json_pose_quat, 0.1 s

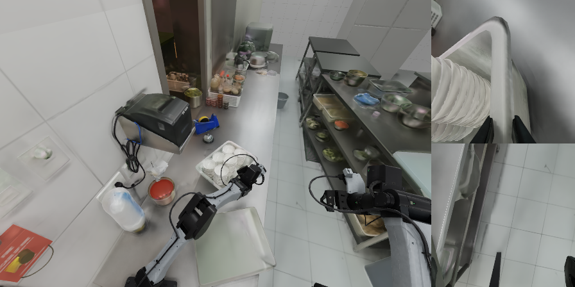R 272 -354 315, 47 1 -88, 0 -100 -1, 98. L 546 -83 97, 86 -16 -48, -47 -59 -66, 15. Camera -41 70 892, 70 4 -71, 7 -100 2
{"right": {"position": [0.272, -0.354, 0.315], "rotation": [0.004, -0.970, -0.001, -0.244], "gripper": 0.098}, "left": {"position": [0.546, -0.083, 0.097], "rotation": [0.167, -0.749, 0.421, -0.483], "gripper": 0.015}}

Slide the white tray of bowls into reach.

{"left": {"position": [0.503, -0.124, 0.093], "rotation": [0.105, -0.722, 0.484, -0.483], "gripper": 0.000}}
